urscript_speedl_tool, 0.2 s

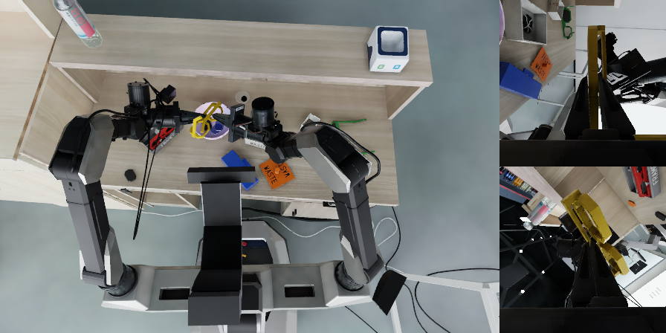R -104 750 393, -84 29 46, -11 74 -67, 0. L -157 763 397, 96 23 13, 23 -97 4, 10. Camera 1002, -1 95 30, 100 1 0

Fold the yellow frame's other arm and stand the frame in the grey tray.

speedl(in_tool([-0.100, 0.044, -0.026, 0.01, -0.05, -0.01]), a=5) # right
rq_move(254) # right
speedl(in_tool([0.001, -0.010, -0.001, 0.01, 0.00, -0.03]), a=5) # left
rq_move(255) # left
